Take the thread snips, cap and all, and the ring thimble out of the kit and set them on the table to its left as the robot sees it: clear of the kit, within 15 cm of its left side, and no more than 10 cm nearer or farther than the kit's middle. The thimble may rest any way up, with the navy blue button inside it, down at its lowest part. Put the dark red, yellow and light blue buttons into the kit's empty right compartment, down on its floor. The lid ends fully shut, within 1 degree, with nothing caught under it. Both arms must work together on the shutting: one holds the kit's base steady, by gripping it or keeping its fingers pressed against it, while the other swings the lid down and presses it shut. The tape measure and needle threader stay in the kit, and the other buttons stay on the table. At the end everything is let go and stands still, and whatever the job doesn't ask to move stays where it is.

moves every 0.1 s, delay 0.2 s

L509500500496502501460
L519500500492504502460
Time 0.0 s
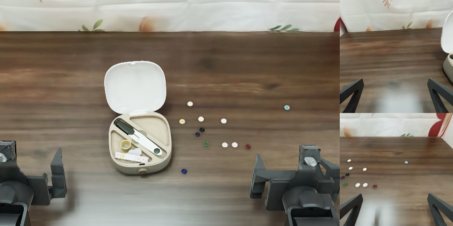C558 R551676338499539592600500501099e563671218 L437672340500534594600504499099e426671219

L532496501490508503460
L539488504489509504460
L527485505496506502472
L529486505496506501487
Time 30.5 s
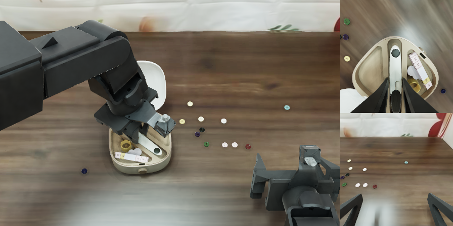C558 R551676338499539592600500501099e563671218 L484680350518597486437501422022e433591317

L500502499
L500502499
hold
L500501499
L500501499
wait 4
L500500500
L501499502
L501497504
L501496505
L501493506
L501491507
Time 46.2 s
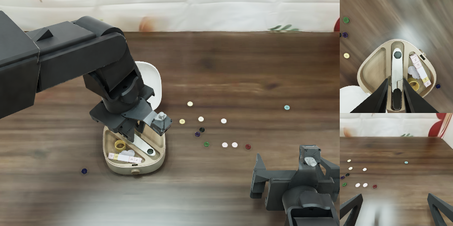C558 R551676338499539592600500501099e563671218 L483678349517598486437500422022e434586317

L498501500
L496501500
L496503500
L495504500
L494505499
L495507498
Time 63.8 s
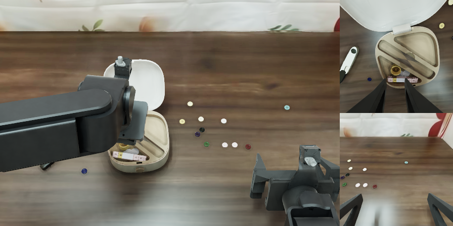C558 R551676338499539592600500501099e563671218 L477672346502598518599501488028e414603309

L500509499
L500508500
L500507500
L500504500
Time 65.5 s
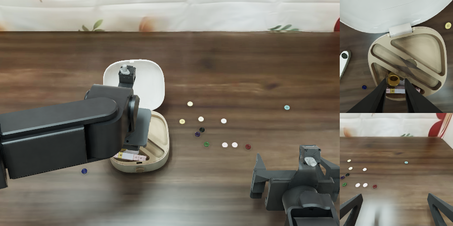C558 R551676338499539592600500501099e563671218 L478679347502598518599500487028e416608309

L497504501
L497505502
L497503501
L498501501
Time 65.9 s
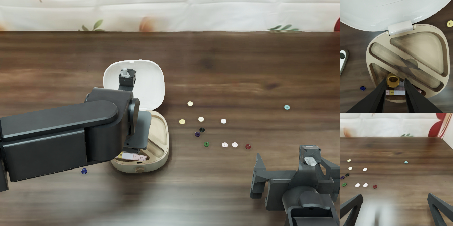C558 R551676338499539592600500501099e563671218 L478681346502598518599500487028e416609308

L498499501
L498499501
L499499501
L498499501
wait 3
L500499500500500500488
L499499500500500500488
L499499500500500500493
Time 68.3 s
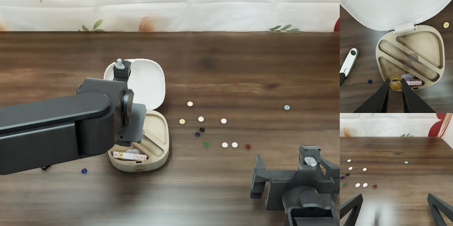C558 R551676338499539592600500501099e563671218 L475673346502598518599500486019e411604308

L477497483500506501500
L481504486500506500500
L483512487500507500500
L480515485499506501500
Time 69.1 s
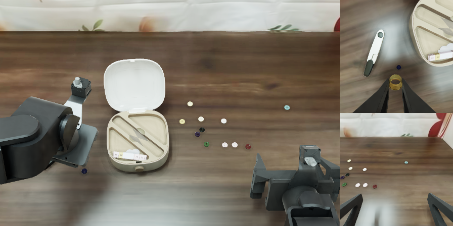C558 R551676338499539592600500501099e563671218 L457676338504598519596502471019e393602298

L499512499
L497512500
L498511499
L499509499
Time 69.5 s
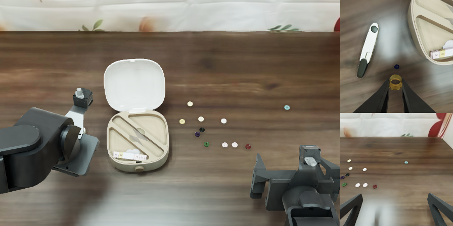C558 R551676338499539592600500501099e563671218 L457680336505598518595501470019e393605297

L500508499
L501508499
L501508499
L501508499
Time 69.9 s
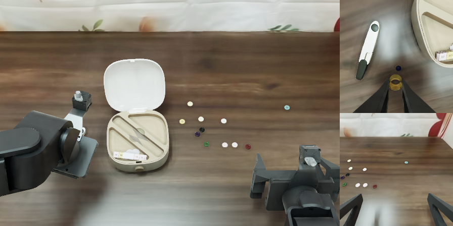C558 R551676338499539592600500501099e563671218 L456682336505598518596501471019e393606297

L500506499
L500505499
L501504499
L501504499
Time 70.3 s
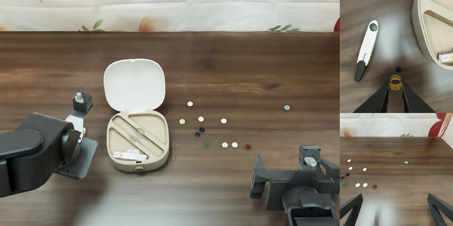C558 R551676338499539592600500501099e563671218 L456684336505598518596501471019e393607297

L501504499
L501504499
L500503499
hold
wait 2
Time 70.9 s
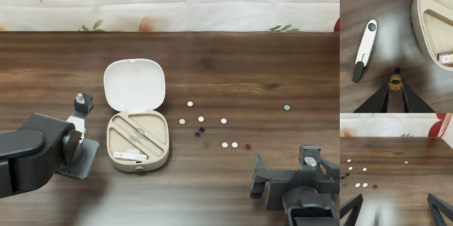C558 R551676338499539592600500501099e563671218 L456684336504598517596501471019e394607297

L503502501
L506504503
L506503503
L502503501
L499504500
L498506500
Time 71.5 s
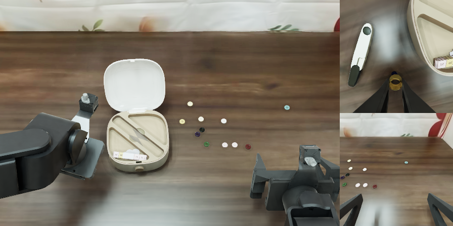C558 R551676338499539592600500501099e563671218 L458685337505598517596501470019e395608298

L499506500
L499505500
L500505500
L500504500
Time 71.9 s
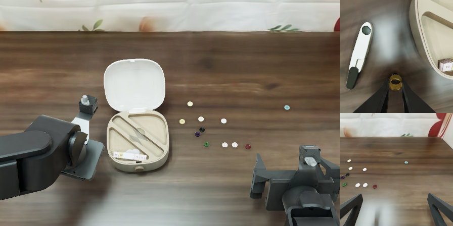C558 R551676338499539592600500501099e563671218 L458687337505598517596501471019e395609298

L500502499
hold
hold
hold
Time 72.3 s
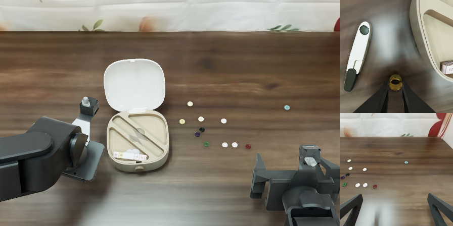C558 R551676338499539592600500501099e563671218 L458688337505598517596501471019e396610298

L500500500
L499500500
L499501500
L499502500
L499503500
L499504500
R501500506495499500460 L499504500
R503501512490498499460 L499504499
R505495524488498498460 L500503499500500500510
R509495529485497497460 L500502499500500500510
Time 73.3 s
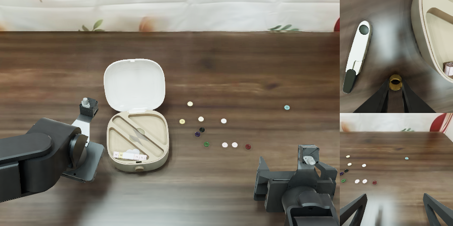C558 R551678338499545589600500501075e563671220 L458689337505598517596501471019e396610297

R509497530484497498476 L500501500500500500507
R509499529483497497491
R507501528482496497500 L500498501
R507501529482496497500 L500496503
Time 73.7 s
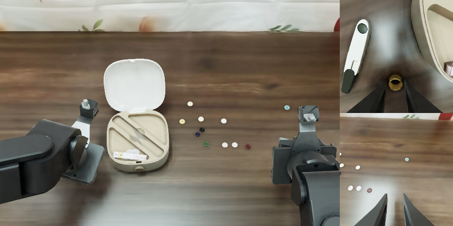C558 R554677347497564576600499505023e567670237 L458690337505598517596501471027e396611297

R509501529482497497500 L500492504
R508502529482497498500 L501489505
R508503528481497498500 L501485505
R510503527481497497500 L501481506
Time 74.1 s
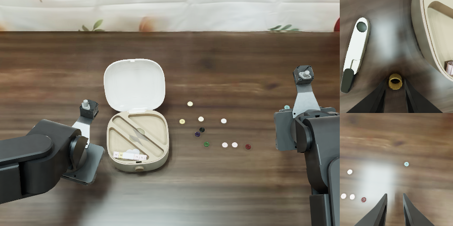C558 R555677357495582557599499511024e570664256 L458690336504599516596501471027e396610297

R510503527481497497500 L499476510506500498500
R510504527480497497500e512462550 L496475512510500496500
R509510522483498498500e511466540 L490477515513499496500
R512515515488499497500 L485480516513498496500
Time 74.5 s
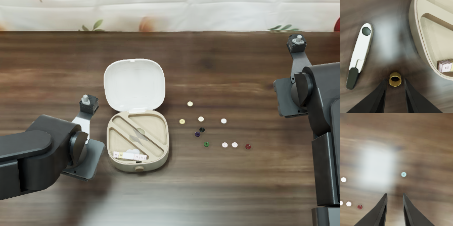C558 R556677367494594534599500516024e572655274 L458686338505598519596501471027e395609297

R509519506490500498500 L489484512510498496500
R506517502492500499500 L493489506506499497500
R504510503496500499500 L495492503504500498500
R501507503 L496492503503500498500
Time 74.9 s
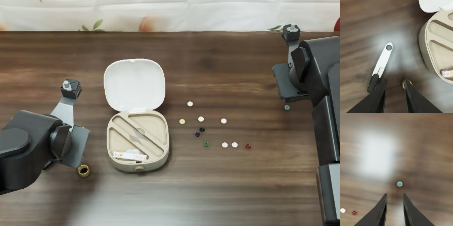C558 R559682373496598519598501518024e574646285 L454680344508593535596501474027e389607294

R501509501e507494502 L495491504503500499500
R500509500e508495502 L496492504
R506508500 L497491504502500499500
R508506501 L496490505503499498500e493500494
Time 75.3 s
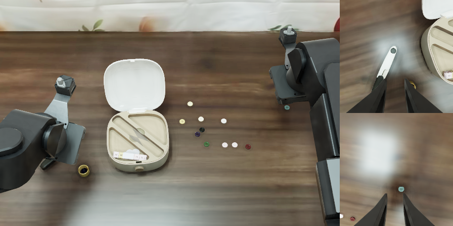C558 R557685373495598518598502519024e574644287 L452678346509592538596501474027e388607292

R506505501 L495489506503499498500e493500494
R505502500 L496494501
R505500500 L499498498
R505499501 L499497498
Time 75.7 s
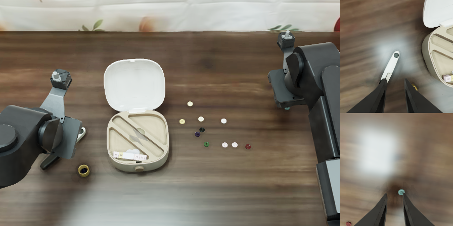C558 R558687373495598517598502519024e575644287 L451676348510590541597501474027e387607292

R505499501 L500496499
R505499501 L500496499
R505499501 L499497499
R503499501
hold
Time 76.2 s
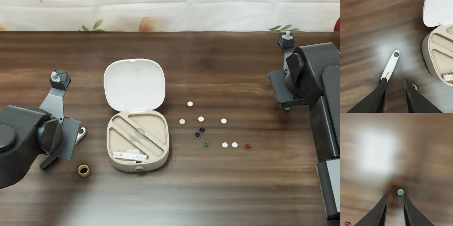C558 R558687373496598517598501518024e575643287 L451676347511590541597501474027e386607291

hold
hold
R503502500
R505504500
R506504500
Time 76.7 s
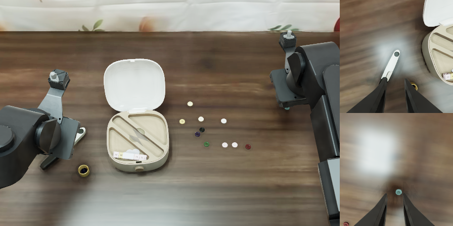C558 R559687373496598517598501518024e576643287 L451675347511590541597500474027e386607291

R504505500
R500505500
R499506499
R499506499e505497501
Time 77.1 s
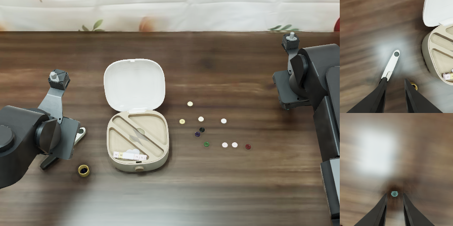C558 R561689374496598517598501518024e576643287 L451675347511590541597500474027e386607291

R499505499e505497501
R501502499
hold
hold
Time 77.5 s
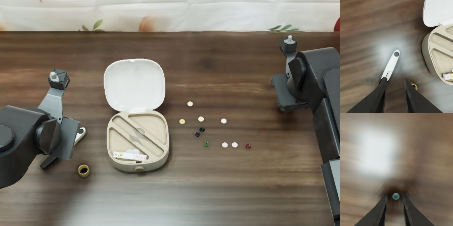C558 R560691373496598517598501519024e577642287 L451675347511590541597500474027e386607291

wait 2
R500501500
R500502499
R500504498
R500505497
R500507496
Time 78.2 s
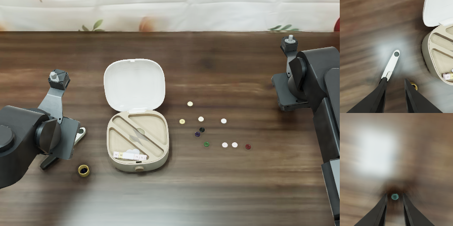C558 R561691374496598517598501518024e577642287 L451675347511590541597500474027e386607291

R500507496
R500507495499500500483
R500507495499500500483e504500498
R500507495499500500492e504500498
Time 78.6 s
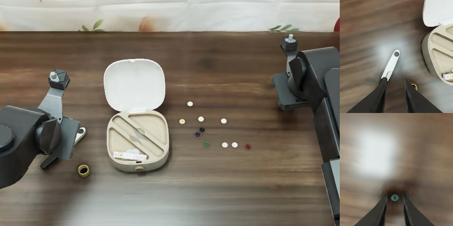C558 R560690374496598518598500518019e578642287 L451675347511590541597500474027e386607291

R500506495
R499506495
R499506495
R499506496
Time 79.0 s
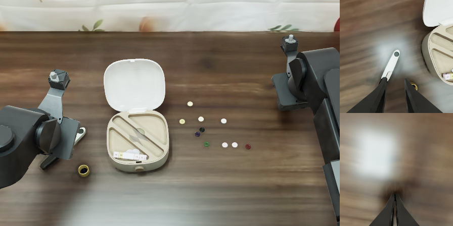C558 R561691374496598519598500518003e578642287 L451675347511590541597500474027e386607291

R499506496
R499506496
R499506496
R499496496
R499487496
R488471497
R478455501
R461446505507495502500
R450445506509492503500e518469518
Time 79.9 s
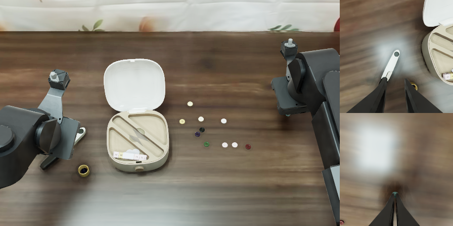C558 R560688369498599512599500517003e579642286 L451675347511590541597500474027e386607291

R453458503509489500500
R469465506510489497500
R462476503508491502500
R469482504506493502500e499488511
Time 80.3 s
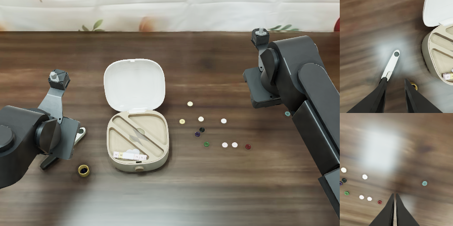C558 R543677367494599516597502525003e582637289 L451675347511590541597500474027e386607291

R461486501506491503500e497487512
R462485501506489501500
R462479504508490502500
R469480505507492503500
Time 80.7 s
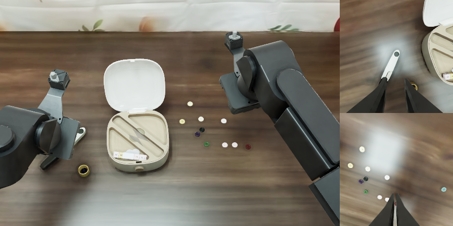C558 R532676365490598518594503535003e581637290 L451675347511590541597500474027e386607291

R461482503506491503500e493487514
R457483501507490503500e492486515
R456482501508488502500
R467481503506492503500
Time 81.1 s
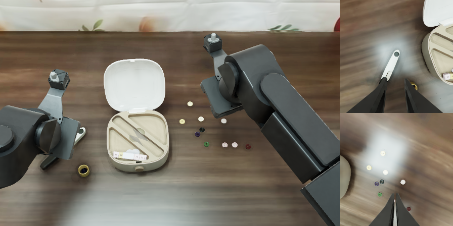C558 R522676363486597521590503543003e579636292 L451675347511590541597500474027e386607291

R462482502506491503500
R457482501507489503500e487488515
R451482499507488504500e484486517
R463480502506491503500
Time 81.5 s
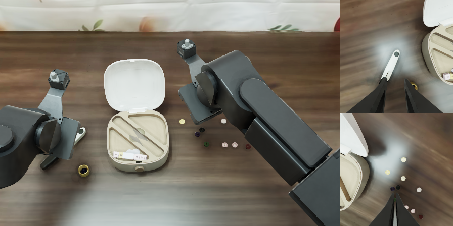C558 R511676361482595524585503553003e576635294 L451675347511590541597500474027e386607291

R464480502506492503500
R462482501506491503500
R458482500506490504500
R464482502506492503500e485487513
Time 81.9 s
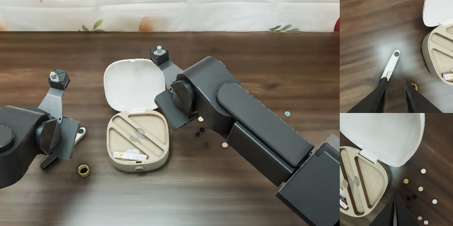C558 R500676359477594525579502561003e572633297 L451675347511590541597500474027e386607291

R477483505505495502500e491485513
R485488506504496501500
R488493507504498501500
R489497505503498501500
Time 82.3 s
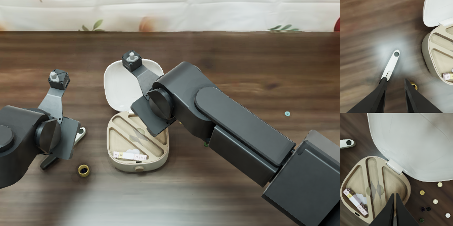C558 R490675358473592527573502568003e568632299 L451675347511590541597500474027e386607291

R488497505502498501500
R489497504
R490497504
R491496503503499501500
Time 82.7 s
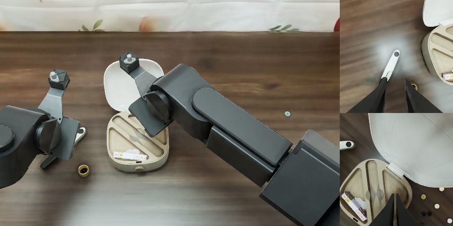C558 R489677358472592528572501569003e567632300 L451675347511590541597500474027e386607291

R491497503
R491496502e497494505
R492495504e497493506
R493492505
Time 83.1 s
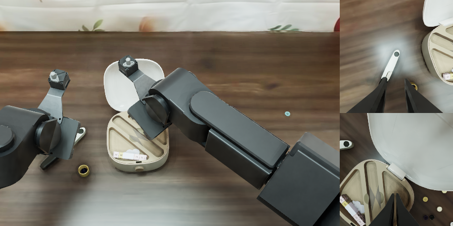C558 R488679358472592528572500569003e566633299 L451675347511590541597500474027e386607291

R495488509
R495486508
R494486508
R494486507
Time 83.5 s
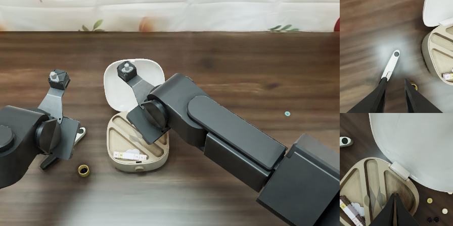C558 R488681357472592528572501569003e566632300 L451675347511590541597500474027e386607291

R494486508
R494488506
R495492503
R496496500
R498497500
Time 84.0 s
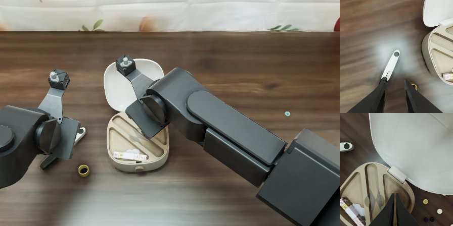C558 R487678359472591529572500570003e566631300 L451675347511590541597500474027e386607291

R498498500
R499498501
hold
hold
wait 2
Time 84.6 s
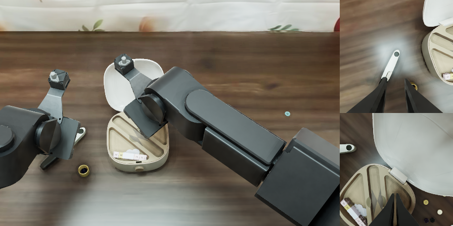C558 R487678359472591529572500570003e565631301 L451675347511590541597500474027e386607291

R499496502
R498492503
R509486505
R521484505
R535486507500502500522
R549490510499506499522
R551493510498508498513
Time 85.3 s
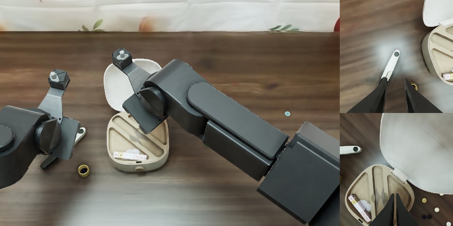C558 R488673359470591528570501571007e567629301 L451675347511590541597500474027e386607291

R532494506499505499500
R530495506500506499500
R535496505498508499500
R547498507497510498500e528488494
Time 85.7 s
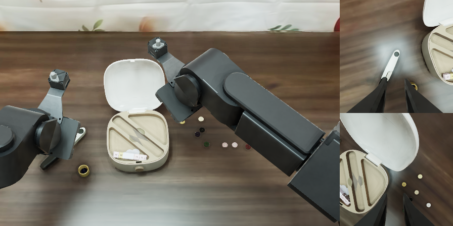C558 R501671362474593528575502566024e576627300 L451675347511590541597500474027e386607291

R537500506498508498500e522488497
R536499507499507496500
R535501503498508497500
R545503504497510497500
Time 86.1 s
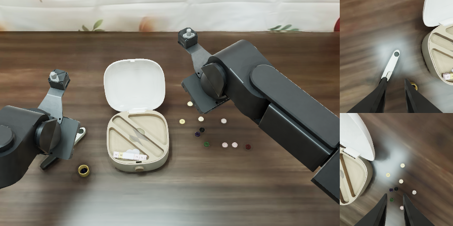C558 R513670364478594527582503557024e583624298 L451675347511590541597500474027e386607291

R537503503498507497500
R536502504497508498500
R538501505496510498500e517487497
R550501508496512497500e522483495
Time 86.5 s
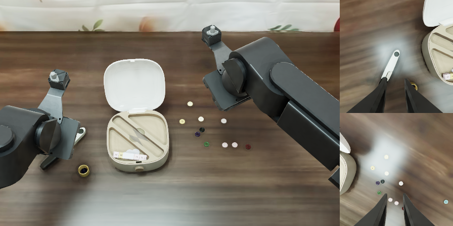C558 R523670365482595525586503550024e588622297 L451675347511590541597500474027e386607291

R545501508499509495500
R539505504497509496500
R539506502496509497500
R550505505496512497500
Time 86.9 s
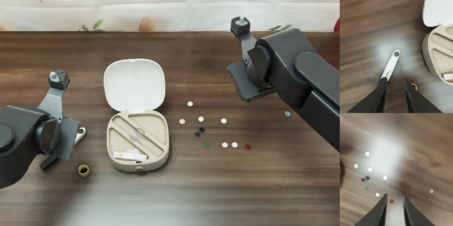C558 R535669367486596524592503540024e592618296 L451675347511590541597500474027e386607291

R543503504497509497500e516484496
R539504505497509497500e513484498
R543506506497509495500
R548513504496511496500
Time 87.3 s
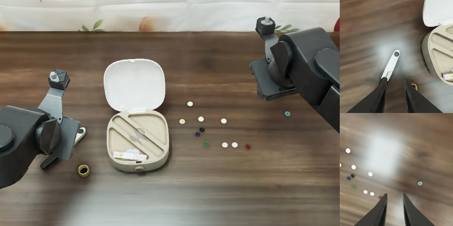C558 R545670368489597521595504530024e596616295 L451675347511590541597500474027e386607291

R541522501497509496500
R527526499498506497500
R516528496497503498500
R513530493497502498500e499504499
